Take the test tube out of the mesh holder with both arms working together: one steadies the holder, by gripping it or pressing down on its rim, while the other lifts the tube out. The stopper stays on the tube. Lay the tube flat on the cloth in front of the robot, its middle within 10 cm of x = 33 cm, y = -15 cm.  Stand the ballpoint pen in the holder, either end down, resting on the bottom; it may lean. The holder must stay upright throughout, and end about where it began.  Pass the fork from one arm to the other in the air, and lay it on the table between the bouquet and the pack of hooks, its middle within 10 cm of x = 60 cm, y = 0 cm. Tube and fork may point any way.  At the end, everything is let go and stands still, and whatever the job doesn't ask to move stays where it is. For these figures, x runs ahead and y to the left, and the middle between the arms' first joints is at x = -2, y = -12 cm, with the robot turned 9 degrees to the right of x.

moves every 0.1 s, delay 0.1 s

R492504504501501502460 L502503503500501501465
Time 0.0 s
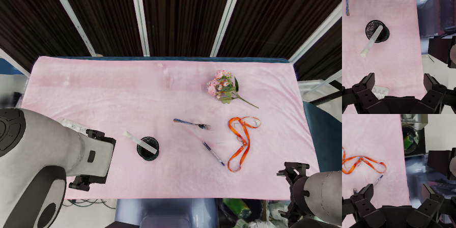C570 R573640243501600501486501401085e554558125 L450640263501600502484502401085e429558145

R484508509501501505460 L503506505500501501465
R465517518503503510460 L507512510501502503466
R448526526504505515469 L511518515500504504481
R434535534504506519484 L516527522500505506500
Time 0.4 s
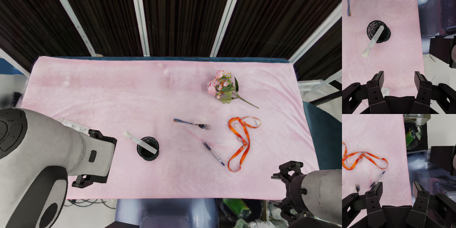C570 R568641246495600504485504401049e555557126 L450640265500600503483503401052e429557146

R426541537504507521495 L519533526500506508500
R423543540503508522500 L523538532500507509500
R423543540503508522500 L525540535499507510500
R424542541503508522500 L527540537499506511500
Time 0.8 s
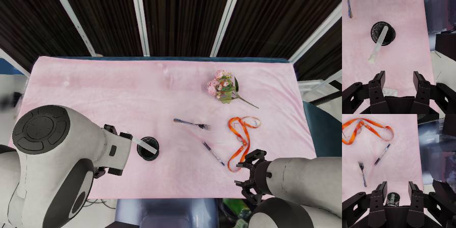C570 R547650257474596512478507403038e559553136 L456647271495600506477504403050e432554155

R425541541504507522500 L528540540499506511500
R427541541504507522500 L526540539500506510500
R428541542504506521500 L524541538500506510500
R429541545504506521500 L518540532500506509500
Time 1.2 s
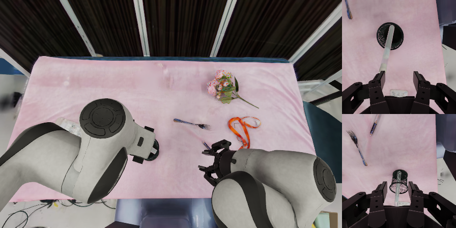C570 R520661269450584522467505406038e560550156 L464659282485598508468503405050e437550172

R429542548505506520500 L513538527500505508500
R430545550505506519500 L507533521500504506500
R432547550505507519500 L502529517500502505500
R440546546505506517500 L498523512500501504500
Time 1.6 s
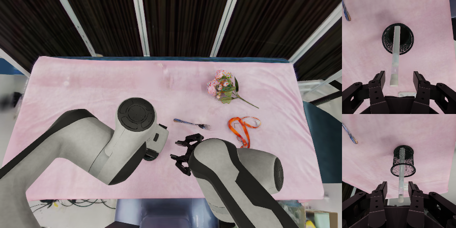C570 R501670279436571529461503408038e554551175 L468667287480597509463501407050e440549184

R446544540504505515500 L497518510501501504500
R460536531503503512500 L497512508501500503500
R471528524503503509500 L498508506
R482517516502502506500 L499506505
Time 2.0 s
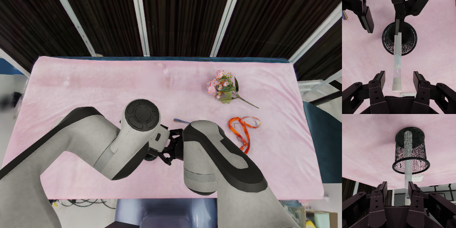C570 R487682288428560535456500410038e545557193 L467672288477597509462500408050e441550189

R490508510502501503500 L499505505
R494502506 L499505505
R495499504 L499505505
R496499502 L499505505
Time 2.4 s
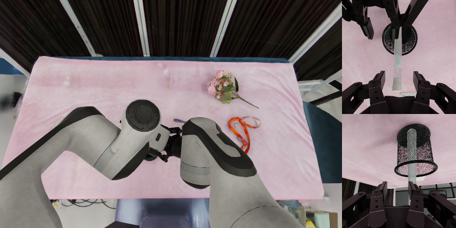C570 R484685291427558536456500410038e543560198 L467672288477597510462500408050e441550189

R496500501 L500504504
R497501501 L500503503
R497501500
R498502500
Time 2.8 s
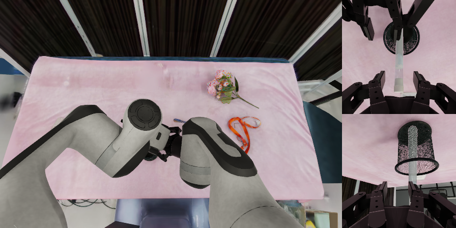C570 R484684291426557537455500411038e543560198 L467673290476597510462500407050e442550191

R499502500
R500502500 L500498499
L500499498
L500499498
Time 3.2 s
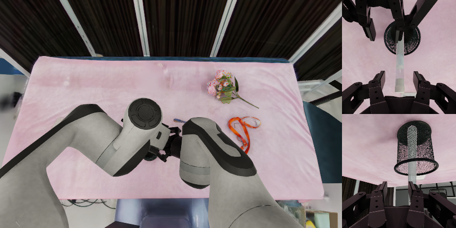C570 R483685291426556537455500411038e542560199 L467673290476597510462500407050e442550192

L499499498
L499499498
L499499498
L499499498
L499499498
L499499498
L499499498
L499499498
L499499498
L499499498
L499499498
L499499498
R498507501 L497506499
R496514502 L495514500500501500500
R493522504 L492524502
R490528505 L490533504500502499500
R490526505 L491534505
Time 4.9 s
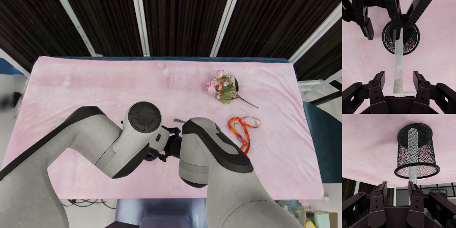C570 R483688292426556537455500411038e541562201 L466675289475596511461500408050e442550192

R491523504 L493533506
R493516504 L497527507498501499500
R494510503 L499522508
R495504502 L500516508
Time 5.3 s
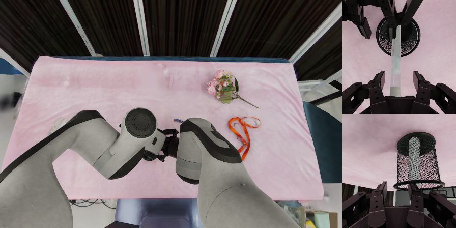C570 R481695293426557537455500411038e539565205 L463682289476596511460500408050e442551196

R496500501 L500511508
R497499500 L500509508
R497498500 L500508508
R497498499500500501462 L500508508500500499460
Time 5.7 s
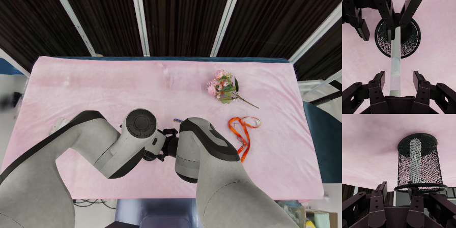C570 R481696293426557537455500411038e538566206 L463684289476596511459500409050e442551198

R497499499500500501462 L500508508500500499460
R497499499500500501463 L501508507499500499460
R499499499500500500478 L501506505499500500466
R501501499500500499493 L501504504499500500480
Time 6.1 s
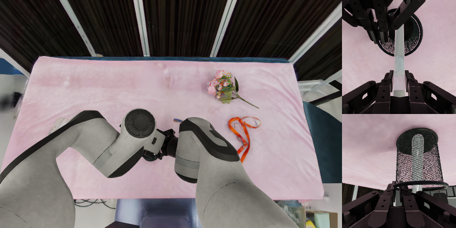C570 R480695293426556537455500411008e538566206 L463685290476597511459501409020e442551199

R502501499500500499493 L501502503499500500481
R502501499500500499493 L501502503499500500481
R502501499 L501502503
R502501499 L501502503
R502501499 L501502503
R502501499 L501502503
R502501499 L496493504
R502501499 L492484504
R502501499 L484465506
R502501498 L475446507
R502501498 L466428506
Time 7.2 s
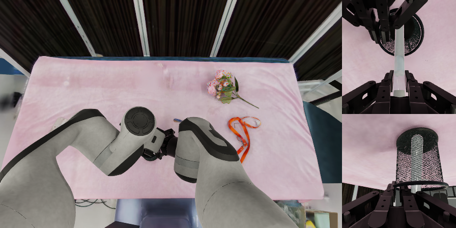C570 R480695293426556537455500411007e538566206 L462683291476597511459500409019e442551198

R502501498 L462415502
R502501498 L465415489
R502501498 L472420477
R502501498 L488446454
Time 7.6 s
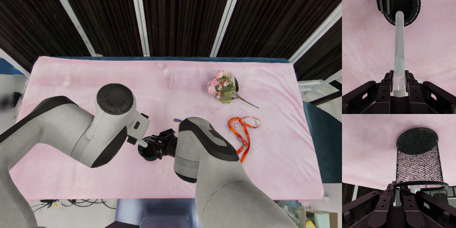C570 R480695293426556537455500411007e538566206 L451664296474596511461500408019e439550187

R502501498 L502470435499502497490
R502501498 L517501426498499492490
R502501498 L527522421498496486490
R502501498499500500531 L534536427497491479490
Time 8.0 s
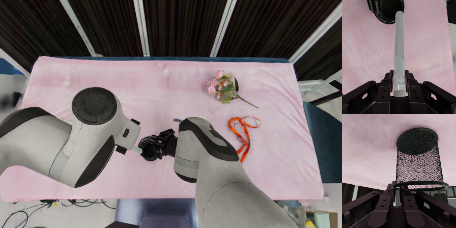C570 R480695293426556537455500411007e538566206 L449656285476597510462500407019e437550172

R501501498499500500531 L538542436498487474490
R501501498499500500531 L540545447499484471490
R498497500500499501520 L542546453499483470490
R497486502501499502508 L544547459499483470490
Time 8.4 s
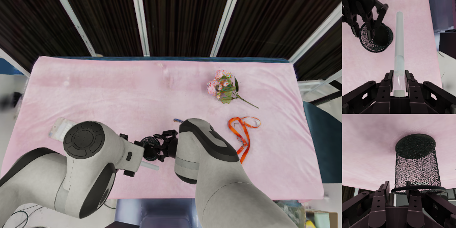C570 R481697292427558537455500411034e538566206 L459670269498600505475504403019e433551166

R499477502 L546547462499484470490
R511466498499501500500 L548549468498485470490
R524458493497503498500 L548553472497485471490
R548464486493507494500 L548555477497485473490
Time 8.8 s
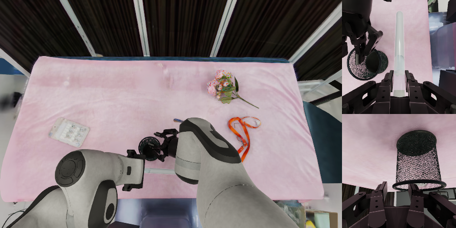C570 R482694293428558538454501411038e540565204 L473683260529596506496508400019e428550172

R566472480491510491500 L549557481496485474490e551501584
R579484476490512490500 L550554487497485475490e570506576
R582493474489512489500 L555552493498484474490e584511570
R582501474488512489500 L555546499500486477490e582513560
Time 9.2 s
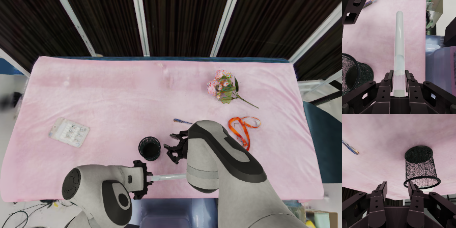C570 R501689289439569540446500416038e546558195 L481695253546589506509502400019e431550188

R580505476488512489500 L555540504501489480490e577516553
R577508477489513489500 L546531507503492486490e562515541
R576511479489513489500 L533521509503497492490
R574515480489513490500 L520509509503499496490
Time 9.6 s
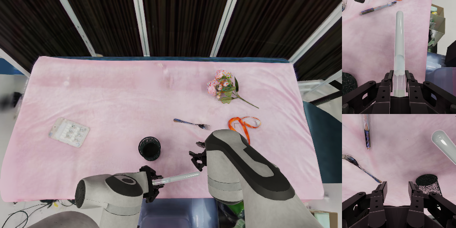C570 R526692282455581538435499424038e551555190 L490706251558581510519498402019e447552200

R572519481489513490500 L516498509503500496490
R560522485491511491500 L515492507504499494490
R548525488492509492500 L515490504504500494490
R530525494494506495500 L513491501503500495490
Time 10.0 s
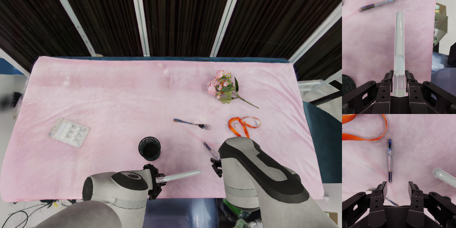C570 R548698275469588535426501432038e554555190 L492708254557581511520499402019e453554203

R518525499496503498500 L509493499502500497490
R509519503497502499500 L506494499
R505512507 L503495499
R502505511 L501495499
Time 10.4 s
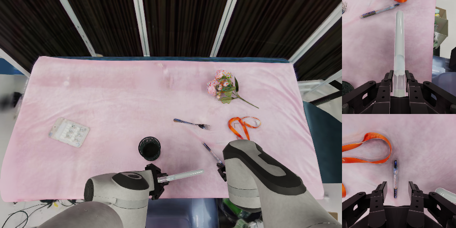C570 R554704271473591531425500434038e554556193 L495708254559579512520500402019e453554203

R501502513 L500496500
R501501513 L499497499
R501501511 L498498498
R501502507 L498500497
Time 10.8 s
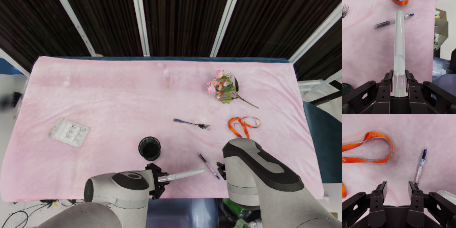C570 R554704273473591532424500435038e553557195 L496706254560579513520501402019e453554203

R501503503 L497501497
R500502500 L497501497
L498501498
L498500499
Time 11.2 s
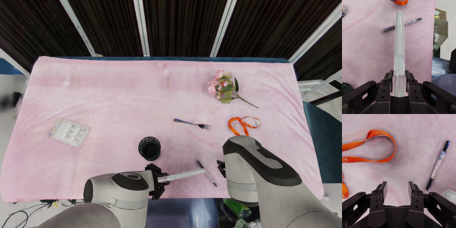C570 R554705274474591532423500436038e553558196 L495707254560579513520500402019e452554202

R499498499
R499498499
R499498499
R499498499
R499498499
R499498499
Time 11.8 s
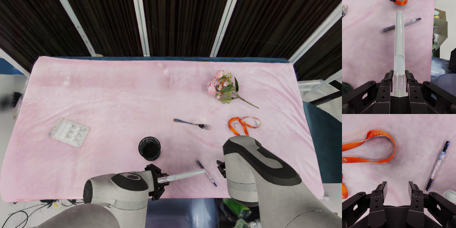C570 R554706274473591532424500436038e553558196 L495706254560579513520500402019e452553202

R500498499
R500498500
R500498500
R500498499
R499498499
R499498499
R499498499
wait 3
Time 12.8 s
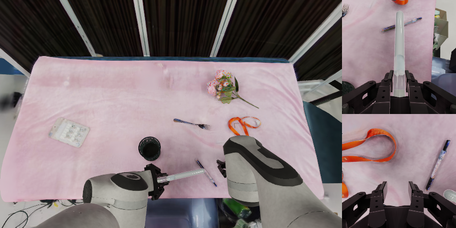C570 R554705275473591532424500436038e553557196 L495706254560579513520500402019e452553202

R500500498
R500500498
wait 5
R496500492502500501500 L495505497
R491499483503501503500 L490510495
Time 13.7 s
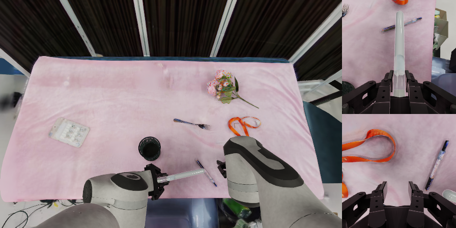C570 R554705274473591532423500436038e553557195 L495706254560579513520500402019e452553202

R485499470505502504500 L487514494500499500490
R480498461507503505500 L487516494
R479497459507503505500 L490516496
R479502461507502505500 L493517498
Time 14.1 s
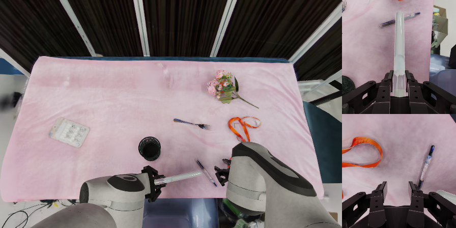C570 R551706267470588538421500438038e554556193 L491708252560579513520501402019e452553203

R482507467506502505500 L495518501
R484510473505502504500 L496519502
R489510482503501502500 L496518503
R493512488 L496518504
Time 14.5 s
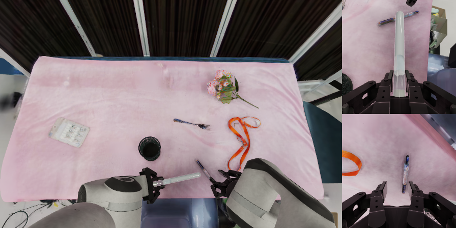C570 R545707257467583545420500440038e555554189 L491709250560579513520501402019e452554203

R495513493 L497518505
R496515495500500500500 L497517506
R497516496 L497516506
R499518496 L498516507
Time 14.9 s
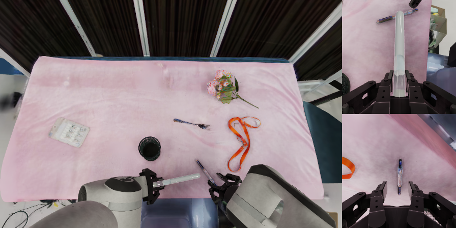C570 R544708254465581547420500440038e554554189 L490710250560579512519501402019e453554204

R500520497 L498516507
R500520498 L498515508
R500520498 L498515508
R500520499 L498514508
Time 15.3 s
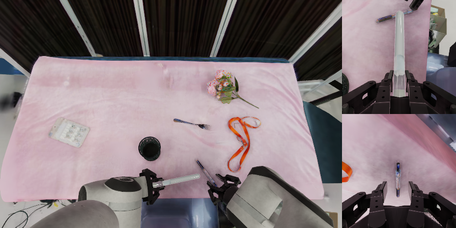C570 R543710254465581547420500440038e554555191 L490711249560579512519500402019e454555205

R501518500 L498514509
R501517501 L498514509
R501515502 L497514508
R501514503 L496514505
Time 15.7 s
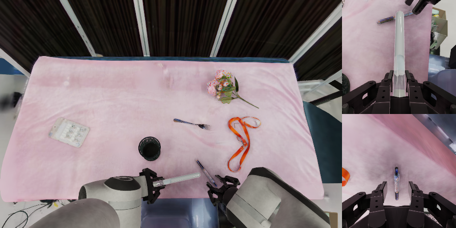C570 R543712253465581547420500440038e554556193 L491711251562577514521501402019e455555206

R501513503 L495512501
R501512503 L496509498
R501512503 L498505496
R501512503 L500500496
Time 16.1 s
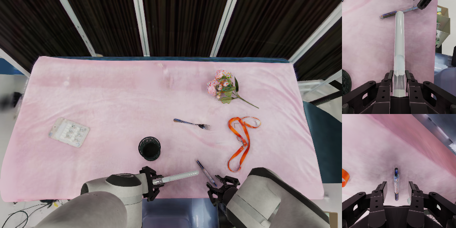C570 R543712253465581547420500440038e554556193 L490715252560579514521501402019e459557208

R501512503 L502497497
R500510502 L503496497
R500507501 L502496498
R500503501 L502496498
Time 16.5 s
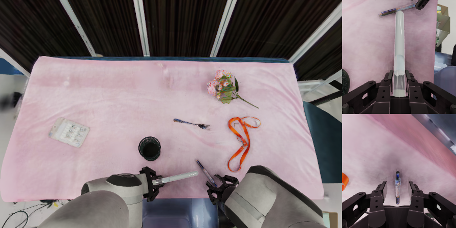C570 R544715253466582546420500440038e552557196 L489716252560579513521501402019e460558209

L501496499
L500496499
L500496499
L500496499
L500496499
L500496499
L499496499
L499497499
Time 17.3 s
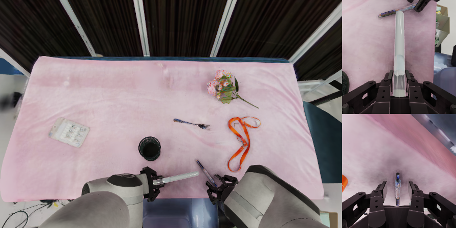C570 R543716254466582545420500440038e552558197 L490715252560579513521501402019e460557208

L498498498
L498499497
L499500498
hold
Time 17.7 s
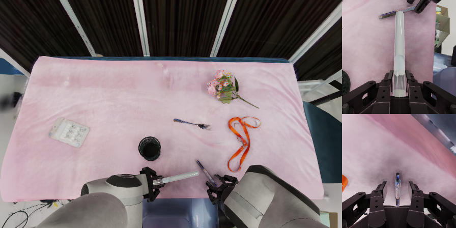C570 R543716254466582545420500440038e552558197 L490714252560579514521501402019e459557208

hold
hold
hold
R500499500500501500461 L500501500499499500527
R500499500500501500461 L500501500499499500527
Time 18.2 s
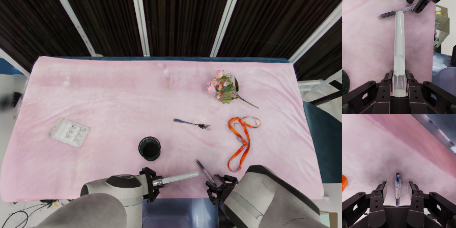C570 R543716254466582545420500440038e552558197 L490714251560579514521501402019e458557208

R500499500500501500462 L500501500499500500527
R501498498500501500476e502498497 L500501500500500500518
R502498498500501500491 L500501500500500500506
R503498498500500500491
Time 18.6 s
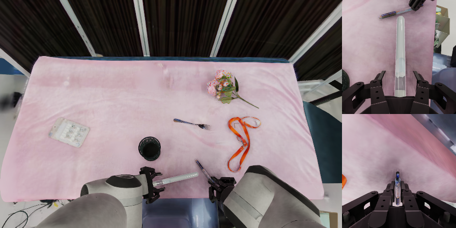C570 R543715253466582546420500440009e552558196 L490714251560579514522500402046e458557208

R503498498500500500491
R503498498
R503498498
R503498498
R503498498
R503498498
R502489498 L500491500
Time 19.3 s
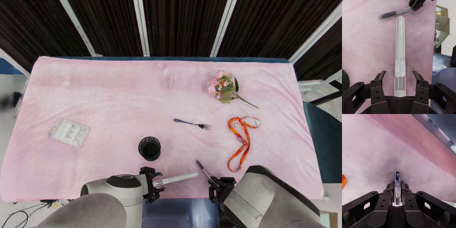C570 R543715253466582546420500441010e552558196 L490714251560579514522500402046e458557208

R502481498499499499491 L500481500
R498462501494497493491 L492463501500501501500
R494444504490494489491 L486447500499502502500
R481425512487493484491 L463443502500504503500
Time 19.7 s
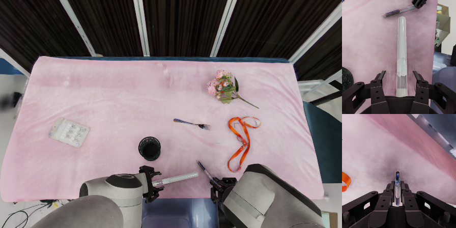C570 R545713252469586541421500439010e552556194 L488711252558581512522500402046e453555205

R469412519487491481491 L442445503501504503500
R456410521485490477491e505480397 L424455504501504503500
R446409519481489472491e497485403 L414465503501503503500
R436407520478488466491e491489419 L409473503501504504500e449502432
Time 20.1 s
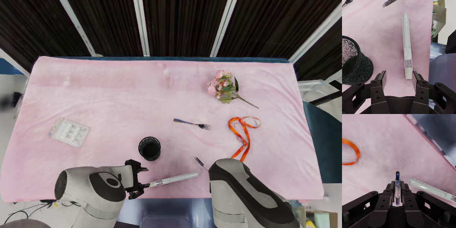C570 R541699258473592530425500433010e553552181 L473699255552585508517499401046e432550192

R429402522474487459491e487493440 L405477504501504506500e474503440
R424402523471486451491e484496468 L404479504500504506500e492502452
R424403525470486442491e484502502 L406481504499504507500
R425408530470486434491e483511542 L422483505499504507500
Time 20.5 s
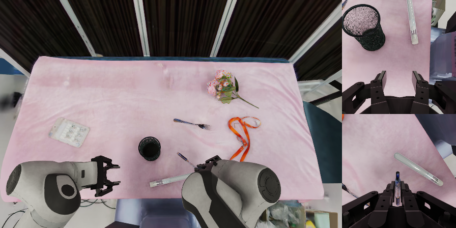C570 R523687263468594514436490424010e553550173 L445692257547588507513501401046e421551177

R429413538472486429491e481524580 L435485507498505507500
R432422550477487427491e474541614 L454488506497505506500
R432432564481488429491e463562640 L465491504496504504500
R435447574487490438491e454578650 L478496501496503503500
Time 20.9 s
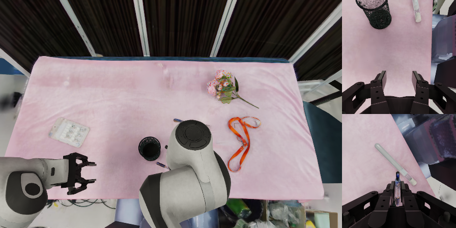C570 R502673260499599485450486414010e549552178 L426688260542590507510503401046e422551172

R436462578490493449491e444594646 L485500498496502502500
R445477571493497459491e442595625 L490503496496502502500
R451489560495499468491e440592600 L492504495495502502500
R461496543498502477491e449575569 L492504495495502501500
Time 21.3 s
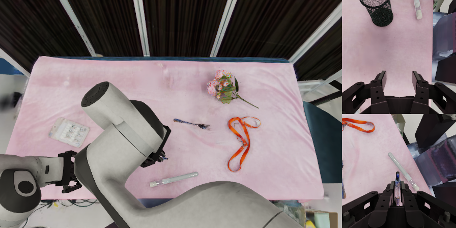C570 R491662272538589476458493410010e542564203 L424686261542591508510504401046e423551172

R470500528501503486491e462553541 L492504495495502501500
R481499516503503492491 L492504497496501501500
R491492510505502495491 L492504499497501501500
R495486507506501496491 L495504500
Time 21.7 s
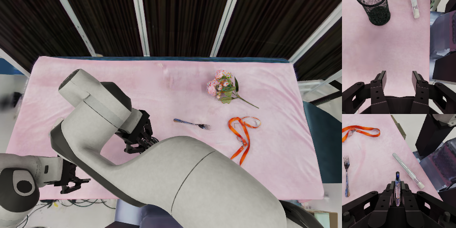C570 R483665279549582470456494411010e533580219 L423686259541591505508501400046e423551173

R495485505507500496491 L497503500
R495487504506500496491
R495490501505500497491
R496493499504500498491 L502499500
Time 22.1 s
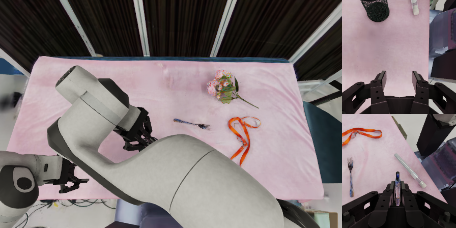C570 R483663281550582472455497411010e532581219 L421688259541591502508499400046e423550175

R499497499 L502498501
R502499500 L502498501
R504500500 L502498501
R504501500 L502498500
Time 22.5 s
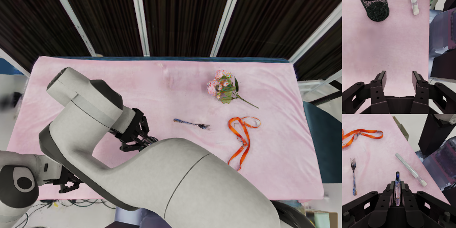C570 R481661281551582474455500411010e530580218 L421688259540591502508499400046e423550175

R504501500 L503498500
R503501499 L503498500
R502501499 L503498500
R501501498 L502498500
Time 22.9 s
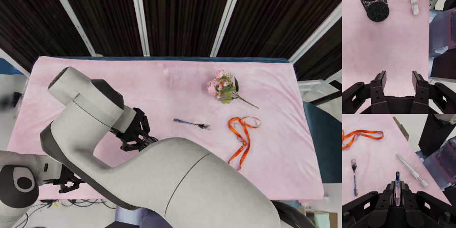C570 R482662281552582474455501411010e531580218 L421688259541591502508499400046e423550175

L502498500
L502498500
L502498500
L502498500
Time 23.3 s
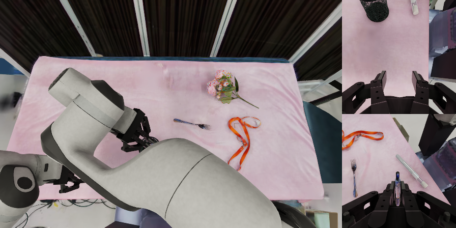C570 R482662281552581474455501411010e531580218 L421688259541591502507499400046e423550175

R498501501 L502498500
R498501501 L501498500
R498501500
hold
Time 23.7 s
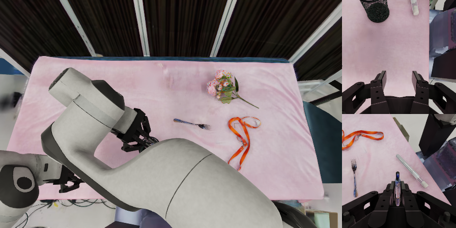C570 R482662281552582475455501411010e531580218 L421687260541591503507500400046e423550175

hold
L501501499
L501501499
L501501499
R499509500
R498517501
R497536502
